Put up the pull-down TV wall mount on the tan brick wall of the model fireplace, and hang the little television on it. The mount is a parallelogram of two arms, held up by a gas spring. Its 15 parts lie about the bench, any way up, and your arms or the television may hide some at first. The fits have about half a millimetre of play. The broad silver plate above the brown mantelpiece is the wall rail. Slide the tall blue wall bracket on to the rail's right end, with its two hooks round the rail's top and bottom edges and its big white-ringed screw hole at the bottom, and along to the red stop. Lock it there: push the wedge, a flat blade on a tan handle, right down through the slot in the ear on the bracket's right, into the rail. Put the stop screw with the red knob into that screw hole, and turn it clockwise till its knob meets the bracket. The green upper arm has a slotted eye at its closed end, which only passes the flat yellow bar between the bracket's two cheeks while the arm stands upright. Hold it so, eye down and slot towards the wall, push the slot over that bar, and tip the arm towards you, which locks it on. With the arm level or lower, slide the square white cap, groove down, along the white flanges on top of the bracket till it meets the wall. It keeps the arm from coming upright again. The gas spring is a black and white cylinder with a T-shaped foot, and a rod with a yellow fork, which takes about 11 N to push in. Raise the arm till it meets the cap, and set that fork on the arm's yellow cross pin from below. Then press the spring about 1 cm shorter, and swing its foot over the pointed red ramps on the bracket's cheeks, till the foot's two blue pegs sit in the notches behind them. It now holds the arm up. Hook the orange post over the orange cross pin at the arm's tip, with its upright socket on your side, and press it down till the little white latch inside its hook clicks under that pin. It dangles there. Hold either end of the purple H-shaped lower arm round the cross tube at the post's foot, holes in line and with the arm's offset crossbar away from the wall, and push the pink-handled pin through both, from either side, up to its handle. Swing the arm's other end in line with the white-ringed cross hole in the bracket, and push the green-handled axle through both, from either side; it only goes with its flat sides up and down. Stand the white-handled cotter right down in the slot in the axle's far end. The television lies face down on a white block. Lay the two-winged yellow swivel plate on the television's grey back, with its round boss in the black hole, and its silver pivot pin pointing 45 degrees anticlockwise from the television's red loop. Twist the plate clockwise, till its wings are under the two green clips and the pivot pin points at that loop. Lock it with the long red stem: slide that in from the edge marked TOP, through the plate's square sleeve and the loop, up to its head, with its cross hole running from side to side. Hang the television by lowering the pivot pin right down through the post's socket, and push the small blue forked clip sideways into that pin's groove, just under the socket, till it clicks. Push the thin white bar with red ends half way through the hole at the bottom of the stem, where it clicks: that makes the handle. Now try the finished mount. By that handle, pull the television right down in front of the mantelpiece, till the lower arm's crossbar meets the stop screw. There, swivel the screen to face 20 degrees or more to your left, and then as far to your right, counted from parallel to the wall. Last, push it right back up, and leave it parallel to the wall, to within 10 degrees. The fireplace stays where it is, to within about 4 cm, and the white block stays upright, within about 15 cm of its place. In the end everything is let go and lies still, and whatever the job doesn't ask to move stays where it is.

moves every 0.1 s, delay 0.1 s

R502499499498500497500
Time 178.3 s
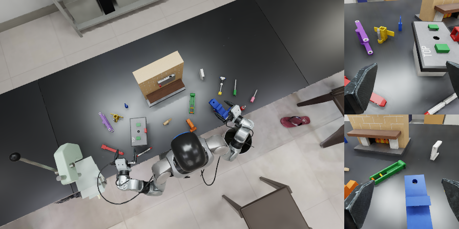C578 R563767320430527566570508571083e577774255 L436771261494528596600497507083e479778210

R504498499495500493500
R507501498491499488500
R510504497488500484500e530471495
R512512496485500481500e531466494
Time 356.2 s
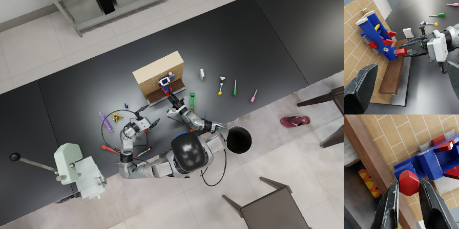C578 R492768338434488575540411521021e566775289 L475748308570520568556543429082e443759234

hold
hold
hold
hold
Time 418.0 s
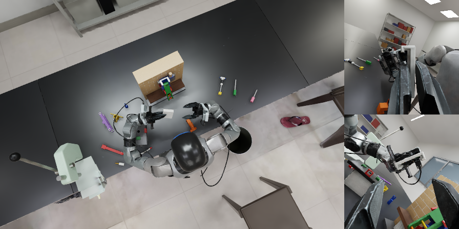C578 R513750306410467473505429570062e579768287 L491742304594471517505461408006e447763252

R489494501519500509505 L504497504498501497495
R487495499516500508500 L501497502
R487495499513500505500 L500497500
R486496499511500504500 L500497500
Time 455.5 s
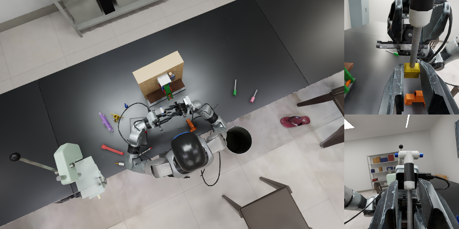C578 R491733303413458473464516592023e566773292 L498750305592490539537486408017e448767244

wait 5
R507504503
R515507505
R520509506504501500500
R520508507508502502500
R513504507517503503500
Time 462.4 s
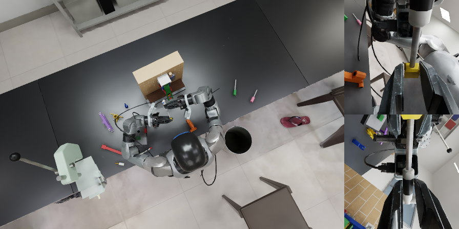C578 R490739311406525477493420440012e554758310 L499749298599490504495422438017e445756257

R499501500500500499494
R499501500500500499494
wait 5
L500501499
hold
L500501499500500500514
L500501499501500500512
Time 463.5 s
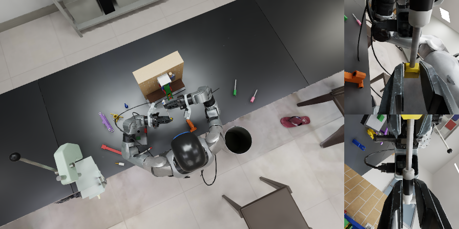C578 R490739311406526477492421440012e554757310 L499749298599490504494422438018e445756257

L499500500500500500508
R500498499 L499502501
L499502501
L499502501
L499502501
L499502501
L499502501
L499502501
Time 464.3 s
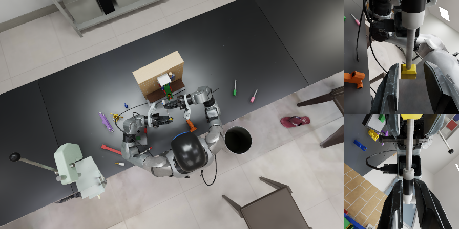C578 R490739311406527478492421440012e554757310 L499748297599490503494423437028e445756257

L499502501
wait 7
R502497502497498503490 L490503500
R503494503493496505490 L481505501
R506492506486494509490 L474502501501498505500
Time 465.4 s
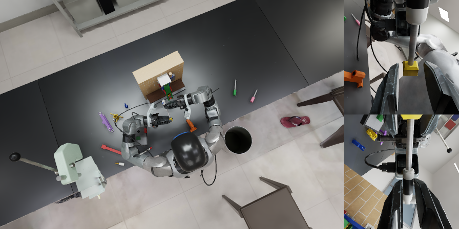C578 R490738311406524476494419441012e554758310 L497749297599489503494422438028e445755256

R508489507481492512490 L473496500502497509500
R510489509477491515490 L480484499504495516500
R511489511476490516490 L487476499505493521500
R512490511475491517490 L491473499507492525500
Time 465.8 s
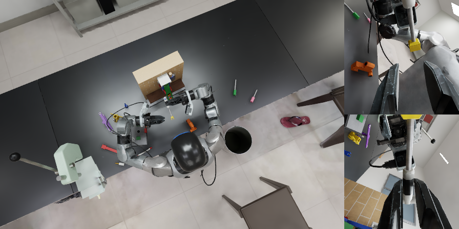C578 R492735314406504465510408461012e553759309 L488746298600503509508424435028e442748254

R512490512474492516490 L491473499508493526500
R512491511473493516490 L490477500508493528473e499453495
R512493511473494516490 L488481503508492529473e502453493
R512494511473495515490 L487487504508491529486
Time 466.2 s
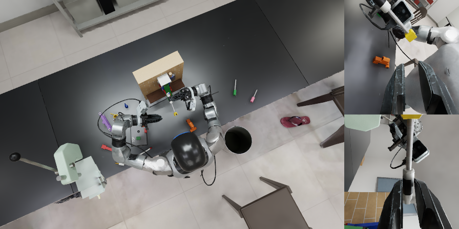C578 R496732318411474462530405494012e552761308 L485734297592534519537442427007e441733254

R512494511473496515490 L488490506509492528500
R511495512473497514490 L487489506511492528500
R511496512472498514490 L486488507512493528500
R511496512473499513490 L485489508513493527500
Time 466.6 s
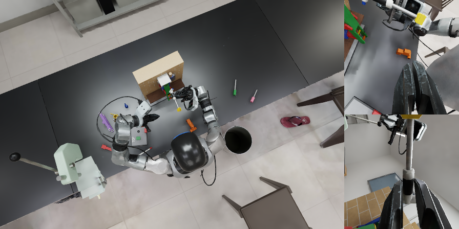C578 R500731323419447473546415526012e552767303 L482727298574559532557470424000e443719252

R511497512473500512490 L485490510514494527500e510475488
R512497513473501511490 L486490510516495527500e509479487
R512498512473503510490 L486490511517496527500
R511499512473504508490 L487493511516497526500
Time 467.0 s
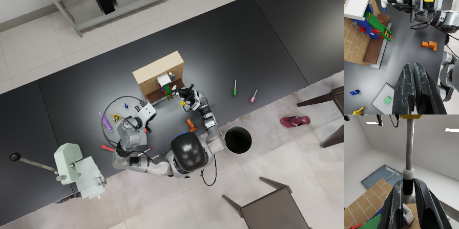C578 R504731328427431498558437552012e554774295 L479720299551571549564506424000e446710248

R510500512473505507490e514513473 L487491512519497526500
R508502511473506505490e516510474 L488490512520498525500
R506505510472506504490 L489489512521500525500
R506506509473506502490 L491488512523502524500
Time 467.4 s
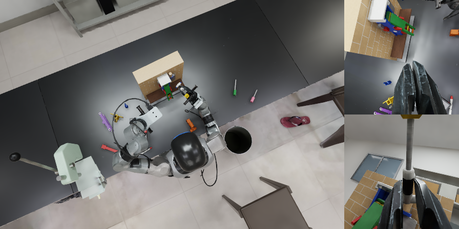C578 R509733335435430530568465564012e559779285 L476717302529571564557541429000e447708245

R506507510473507501490 L491488512524503524500
R506509510473508499490 L493490513524504523500
R507511510472509498490 L494490513524505523500
R507513510473509495490 L496492514524506523500e494511485
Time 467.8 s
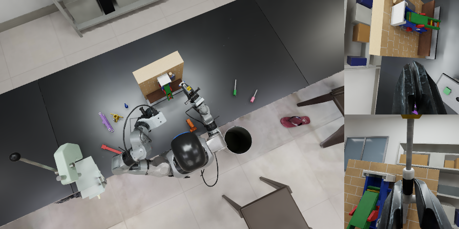C578 R513736340441445560576488563012e562780277 L474715304514557581538572442000e446711241

R507514510474509494490 L497492514525507523500
R507515509477509493490 L498497514524508522500
R506516508479509492490e509494512 L499500515523510522500
R505514506483507492490e508493515 L500500514523512522500
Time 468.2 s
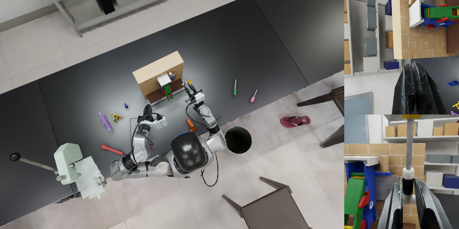C578 R516742345448471580584500555012e565780277 L473714308510536593512592463000e444716235

R504514505486506492490 L502500514524513522500
R503513503489504494490 L504503514523514523500
R503510502492503495490 L505506514523514523500
R502507501495502497490 L505511515522515523500
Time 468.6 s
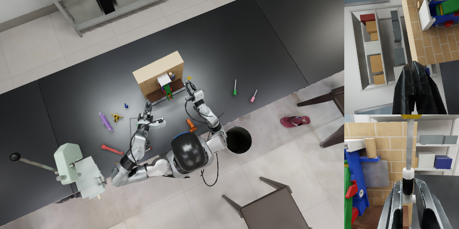C578 R518746348453490588588501547012e566778282 L474716312519514597484598489000e442721230

R501504500497501498490 L503514515522515522500
Re507496504 L503519516521516523500
R498499498e508496503 L504524517520516523500
R497498497 L505531518518516524500
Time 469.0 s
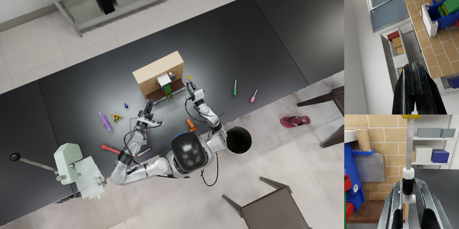C578 R519748349455494589589501545012e566777283 L476722317537496593462590519000e441725233

R496501497 L504536519517516525500
R498500498 L505543521514517526500
R498500498 L506550523512517526500
R498500498 L506551522508514524500
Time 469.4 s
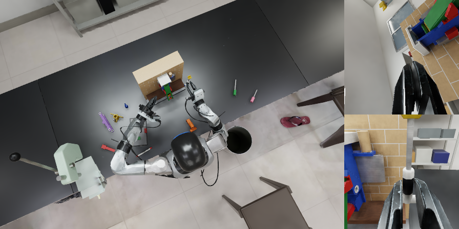C578 R519748349455494589589501545013e567777284 L480736324559492581447572545000e439730244

R498500498 L504550521505512522500
R498500498e508496502 L503543518502509518500
R498500498e509495502 L503538516500508515500
R497501498 L501529513500505511500
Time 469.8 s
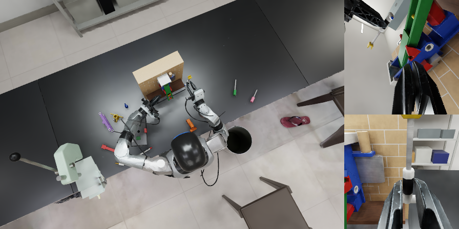C578 R519748349455494589589500545013e568776284 L484753331571504570441557557000e441736256

R497501498 L501523511500504508500
R498501498 L500515508500502506500
R498501498 L500509506500502504500
R498500498 L499504503
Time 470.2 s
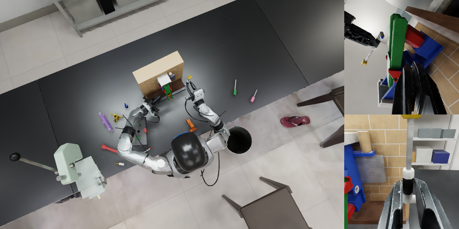C578 R519748349455494589589501545013e569775285 L485761334574511566439553559000e443738262

R499501498 L499500502
R499501498 L499498501
R499500498
R499500498 L500498501
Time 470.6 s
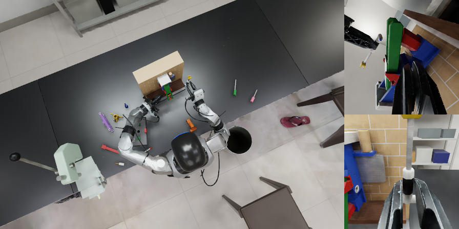C578 R519748349455494589589501545013e569775284 L485762334575512565439553560000e444738263

R498500498 L500498501
R499500498 L500498501
R499500498 L500498500
R498500498
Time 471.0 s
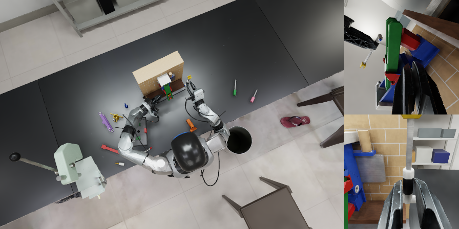C578 R519748349455494589589501545013e569775284 L485762334575512565439552560000e444738263

R498499498
R498499498
R498499498
R498500498
R498499498
R499499498
R499499499
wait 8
L505500503
L511499506501499501500
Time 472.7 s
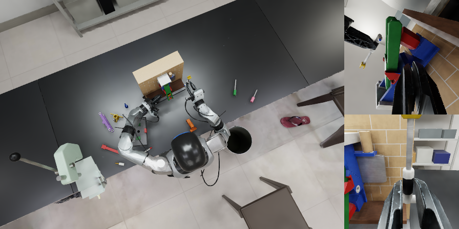C578 R519748348454494589589501546013e570775284 L485762334575512565439552560000e444738263

L511499507
L513499507
L513499508
L513499508
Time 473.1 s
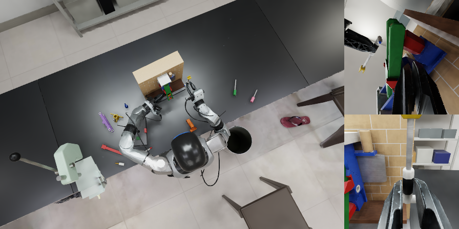C578 R519748348454494589589501546013e570775284 L489762336574512566438550560000e445739265

L512497502
L511495496499501500500
L513493492
L513493489497502499500
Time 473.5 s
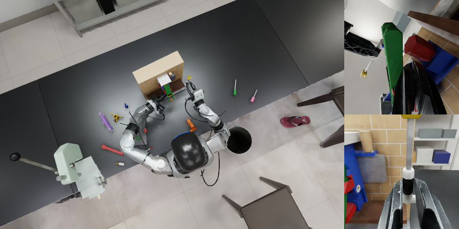C578 R519748348454494589589501546013e570775284 L493761337574513566438550561000e446738266

L511493488497502499500
L511492487497502500500
L511493487497502500500
L513489483496503500500
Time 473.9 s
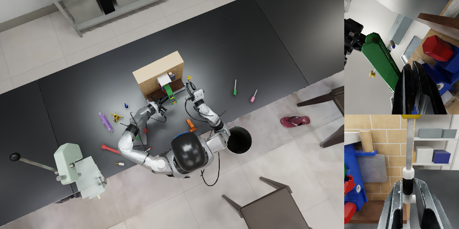C578 R519748348454494589589501546013e570775284 L496758333575515564438550561000e444735264

L515485479496503500500
L515480478495504500500
L516479478495504500500
L513476481495504500500
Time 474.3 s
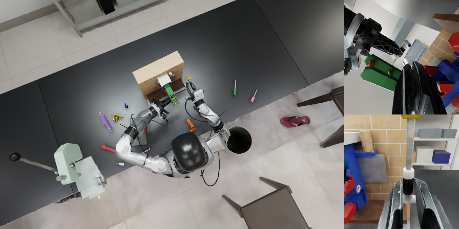C578 R519748348454494589589501546013e570775284 L500752326577519561439551561000e443730260

L511475484495503500500
L508473489495503500500
L505473492494502500500
L502472497494502500500
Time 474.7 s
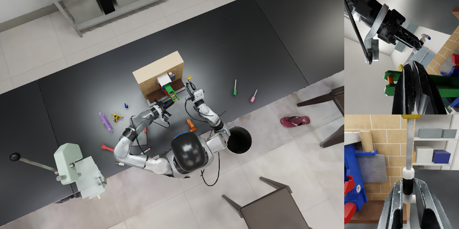C578 R519748348454494589589501546013e570775284 L503741321579522557441551562000e443724257

L499471501494502500500
L495472507495502500500
L494473510494502499500
L492478512495501499500
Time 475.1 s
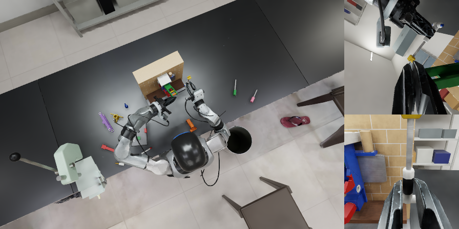C578 R519748348454494589589501546013e570775284 L503731322581526553442552562000e446717258

L491481512495500499500
L492488510496500498500
L494492508497500498500
L495498505
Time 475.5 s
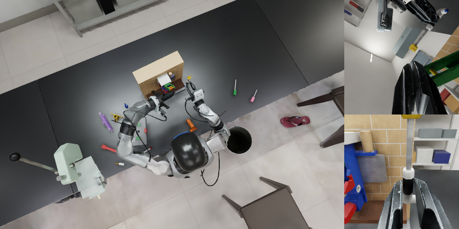C578 R519748348454494589589501546013e570775284 L501724325582528550443554562000e449714261

L496499504
L497499504
L497500504
L497500504
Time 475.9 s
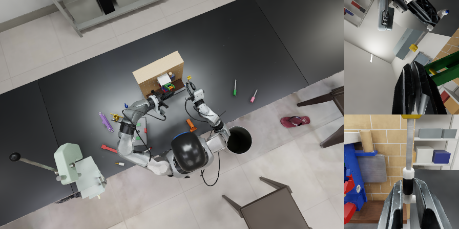C578 R519748348454494589589501546013e570776284 L501724325582529549444556561000e449713262

L497500504
L497500504
L497500504
L497500504
L497500504
L497500504
L497500504
L498500503
L498500503
L498500503
L498499503
L498500503
L498500503
L498499503
L498500503
L498500503
L498499503
L498499503
L498499503
L498499503
R500501491 L498499503
R501503482499500500490 L498499503
R496505468498500501490 L498500503
R490506459498500502490 L498500503
R476507458e530468526 L498499503
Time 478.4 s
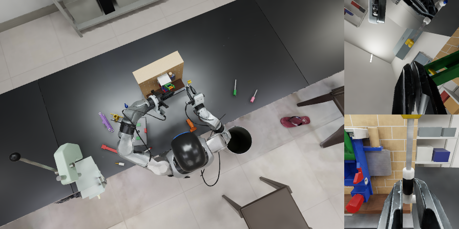C578 R519749342455495589590501545013e571776282 L501724325582529549444556561000e449713262

R462509458497498504490 L498499503
R457509475495499506490 L498499503
R459508491 L498500503
R467508506501501497490e467503520 L498499503
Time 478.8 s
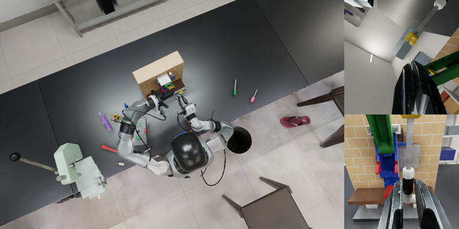C578 R506750330453495588588505547012e571771290 L501724325582529549444556561000e449713262

R473508512502501496490e475499516 L498499503
R481506513502501497490 L498499503
R485503512 L498499503
R490500510 L498499503
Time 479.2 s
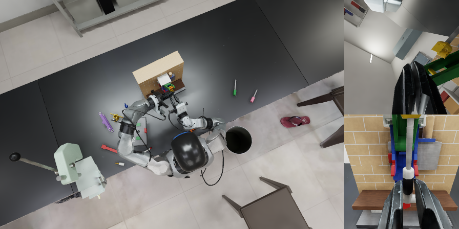C578 R496753333453495588588501547012e562772296 L501724325582529549444556561000e450713262

R494498508 L498499503
R498498505 L498499503
R499497503 L498499503
R500496502 L498499503
